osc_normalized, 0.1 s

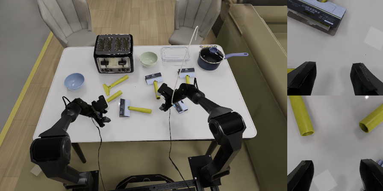R 375 -126 86, 20 36 -91, 82 -57 -5, 56. L 317 206 82, 18 -43 -89, -93 -37 0, 39. Camera -86 27 906, 54 -4 -84, -6 -100 0

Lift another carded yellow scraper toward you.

[-0.012, 0.060, -0.008, 0.018, -0.011, 0.085, -0.36, 0.007, 0.003, 0.013, -0.007, -0.002, 0.004, 0.02]
